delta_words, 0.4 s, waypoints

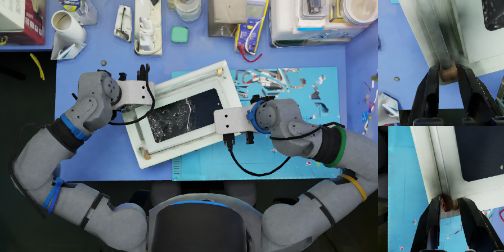R 88 695 65, -33 94 1, -12 -5 99, 22. L -167 698 112, 13 99 -2, 2 -2 -100, 20. Camera 847, -4 100 8, 100 4 0

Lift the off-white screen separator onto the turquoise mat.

R right 92 down 6 near 15 tipaway 1 cw 13 tipleft 1 close 22 L right 107 down 7 away 39 cw 12 close 20
